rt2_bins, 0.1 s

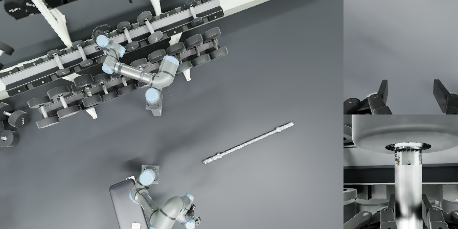R 389 -679 912, 32 -38 -87, -89 -45 -13, 34. L -388 653 381, -10 -14 -98, 58 80 -17, 62. Camera -195 158 2266, 1 -21 -98, -100 -3 0

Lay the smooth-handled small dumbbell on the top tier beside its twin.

0 130 124 125 128 128 128 255 128 128 128 128 128 128 75
